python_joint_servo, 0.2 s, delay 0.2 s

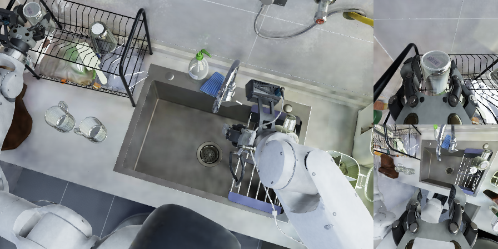R joints 62 -64 -20 -93 63 38 58, 407 4 451, 31 43 -85, 38 -87 -30, 68. L joints 102 -23 -116 -72 21 -15 2, 487 721 300, 98 21 -3, 21 -98 0, 67. Camera 185 19 1173, 23 13 -96, 49 -87 0
right.servo_j([1.088, -1.115, -0.352, -1.615, 1.106, 0.658, 1.010])
right.gripper.move(0.068)
left.servo_j([1.781, -0.394, -2.021, -1.250, 0.361, -0.265, 0.036])
left.gripper.move(0.067)

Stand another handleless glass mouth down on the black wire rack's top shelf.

left.servo_j([1.776, -0.394, -2.013, -1.244, 0.361, -0.268, 0.043])
left.gripper.move(0.087)
